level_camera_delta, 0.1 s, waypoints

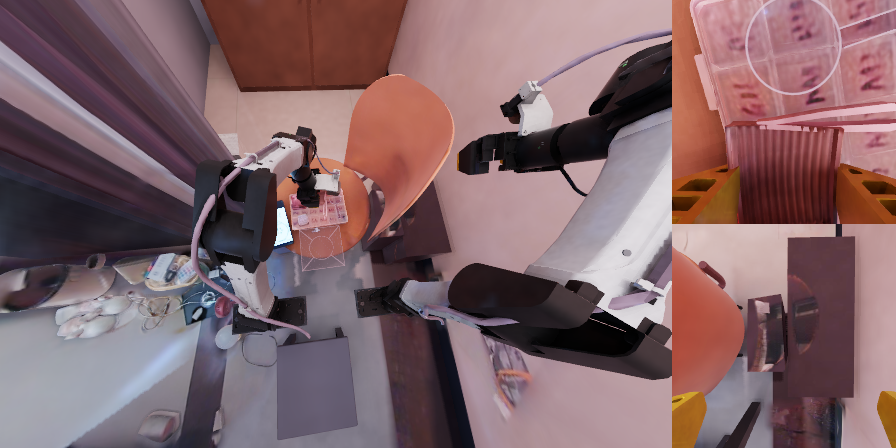R 335 319 253, -6 89 45, 99 1 12, 94. L -35 597 296, 26 97 -4, -4 -3 -100, 47. Camera 631, 5 95 31, 100 -6 0

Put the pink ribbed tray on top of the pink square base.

R500500500500500500501 L499486503502500499495
